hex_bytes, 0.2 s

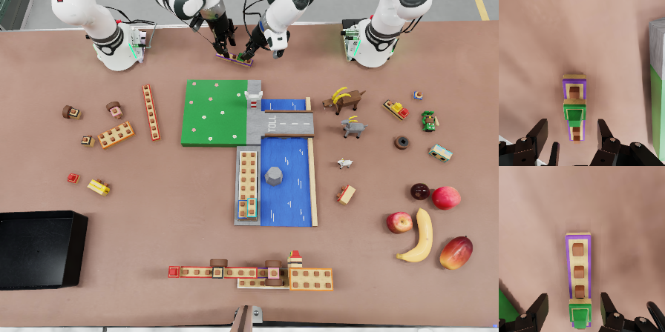R -96 987 849, 24 97 -10, 35 1 94, 62. L -30 976 830, -48 86 17, -35 0 -94, 60. Camera 1047, -2 94 33, 100 2 0

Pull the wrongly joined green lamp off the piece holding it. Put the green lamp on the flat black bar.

7FB80687D8008008004FF7FE7FD88180080080056E
